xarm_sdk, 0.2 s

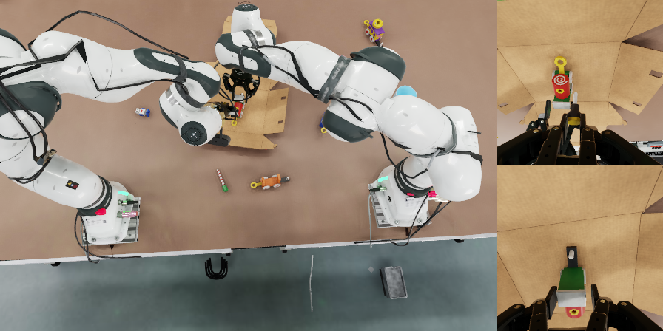R 369 29 61, -32 10 -94, -30 -95 0, 49. L 303 86 130, 63 -18 -75, 27 96 0, 19. Camera -255 16 1139, 31 0 -95, -6 -100 -1
right.set_servo_cartesian([369.4, 28.7, 61.1, -179.8, 19.9, -17.5])
right.set_gripper_position(469)
left.set_servo_cartesian([302.7, 85.6, 130.2, -179.8, 41.1, 164.2])
left.set_gripper_position(183)

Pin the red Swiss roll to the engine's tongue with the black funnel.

right.set_servo_cartesian([369.8, 28.7, 61.7, -179.9, 20.1, -17.4])
right.set_gripper_position(472)
left.set_servo_cartesian([316.8, 56.7, 129.1, -179.5, 43.7, 164.5])
left.set_gripper_position(0)
